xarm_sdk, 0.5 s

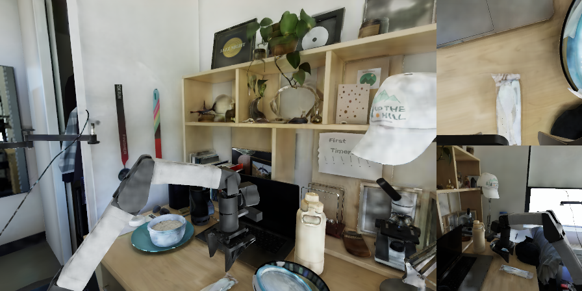R 382 -126 97, 6 0 -100, -7 -100 0, 74. Camera 9 -559 517, 65 75 -13, 76 -65 -1
arm.set_servo_cartesian([382.2, -126.0, 96.8, 180.0, -3.4, -4.3])
arm.set_gripper_position(850)

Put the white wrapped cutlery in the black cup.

arm.set_servo_cartesian([378.9, -126.4, 24.8, 180.5, 0.3, -3.6])
arm.set_gripper_position(847)
